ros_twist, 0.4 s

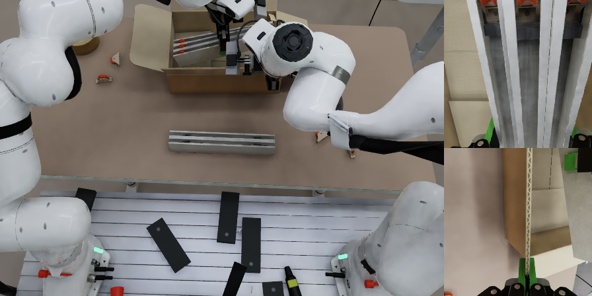R 441 -112 195, 49 3 -87, 87 6 49, 4. L 576 14 134, 0 -4 -100, -99 -13 0, 64. Camera -196 -9 1026, 43 1 -90, 4 -100 0

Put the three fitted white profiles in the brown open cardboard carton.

right_twist: {linear: {x: 0.000, y: 0.000, z: 0.000}, angular: {x: 0.00, y: 0.00, z: 0.00}}
right_gripper: {position: 0.000}
left_twist: {linear: {x: 0.005, y: -0.005, z: -0.027}, angular: {x: 0.12, y: 0.03, z: 0.00}}
left_gripper: {position: 0.025}
